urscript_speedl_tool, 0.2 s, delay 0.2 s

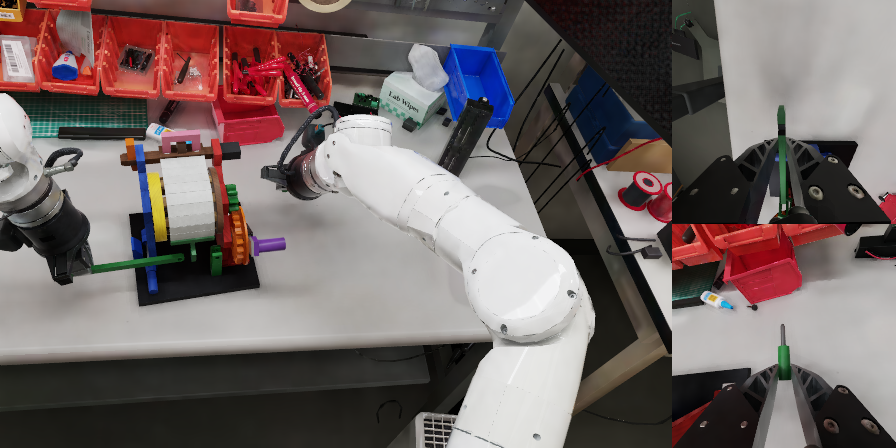R 57 793 667, -29 82 48, 95 22 20, 14. L -226 782 459, 25 97 6, -28 1 96, 7. Camera 858, 15 79 60, 98 -18 0

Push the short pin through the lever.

speedl(in_tool([-0.068, 0.004, -0.069, 0.27, -0.10, 0.14]), a=5) # right
rq_move(255) # right
speedl(in_tool([0.000, 0.000, 0.000, 0.00, 0.00, 0.00]), a=5) # left
rq_move(255) # left
